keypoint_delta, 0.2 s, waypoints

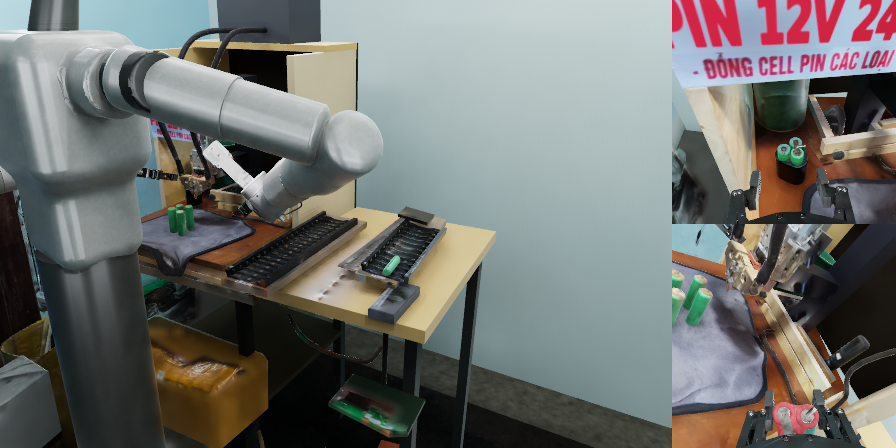R -193 406 1197, -26 32 91, 70 -59 41, 38. L -459 408 1413, 55 34 76, 81 0 -59, 56. Camera 515, 0 36 93, 100 0 0

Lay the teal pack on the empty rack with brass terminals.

R548464507511542466437582446 L500501500495499504502498498
